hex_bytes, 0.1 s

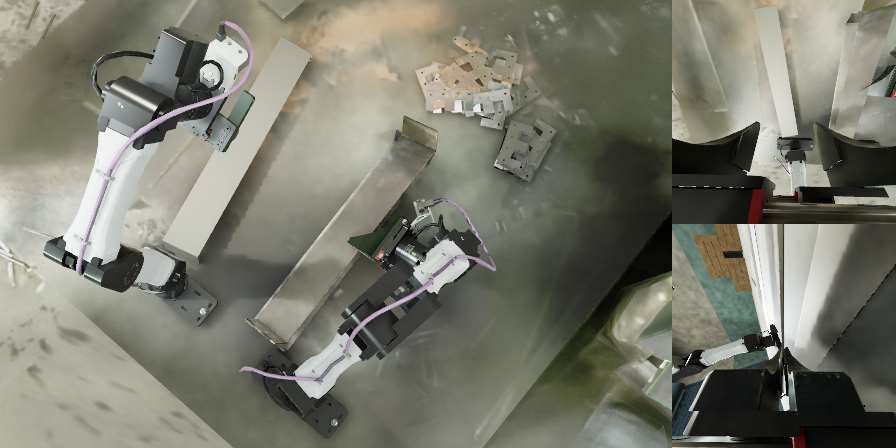R 35 1266 233, -74 35 57, 30 94 -18, 2. L -208 1008 395, 30 87 40, 79 2 -62, 87. Camera 1333, 0 98 21, 100 0 0

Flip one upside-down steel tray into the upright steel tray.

8017F97FB800800800FFF800800800800800800002
